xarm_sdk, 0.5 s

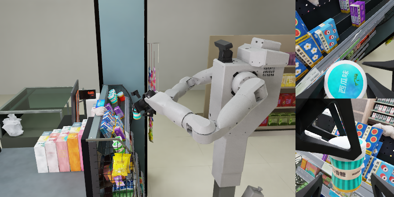R 607 -119 149, 88 45 -15, 47 -86 17, 67. L 640 -92 184, 39 -67 -64, -76 -63 20, 54. Base. Camera 765 1515 846, -12 -93 -34, -99 12 0
right.set_servo_cartesian([607.0, -118.8, 149.4, 130.5, -76.8, 77.4])
right.set_gripper_position(637)
left.set_servo_cartesian([639.8, -91.6, 184.4, 162.9, -48.1, -37.5])
left.set_gripper_position(507)
base.move(0.0, 0.0, 0.0)

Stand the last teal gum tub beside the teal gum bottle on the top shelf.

right.set_servo_cartesian([635.4, -105.7, 146.2, 130.5, -77.2, 77.1])
right.set_gripper_position(623)
left.set_servo_cartesian([639.8, -91.6, 184.5, 162.9, -48.1, -37.5])
left.set_gripper_position(382)
